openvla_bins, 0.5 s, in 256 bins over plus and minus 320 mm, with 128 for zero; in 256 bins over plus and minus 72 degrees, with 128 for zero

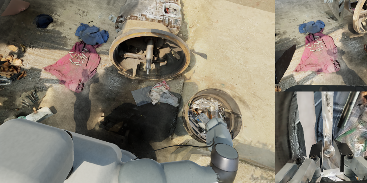R 429 246 1315, 1 19 98, 76 -64 12, 19. L -584 -116 897, 48 -49 73, 81 58 -14, 101. Camera 1389, 0 -24 -97

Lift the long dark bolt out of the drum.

128 110 113 124 126 151 47 128 128 128 128 128 128 255
